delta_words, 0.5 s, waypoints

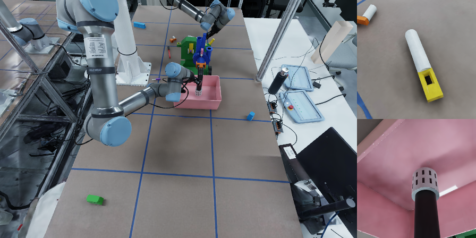R 117 828 885, 49 70 52, -72 -1 69, 49. L 253 954 1562, -49 83 25, 67 18 72, 28. Camera 1012, 0 82 57, 100 0 0

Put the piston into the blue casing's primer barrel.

R right 0 close 1 L left 6 down 5 away 10 tipaway 1 ccw 2 tipleft 1 open 1
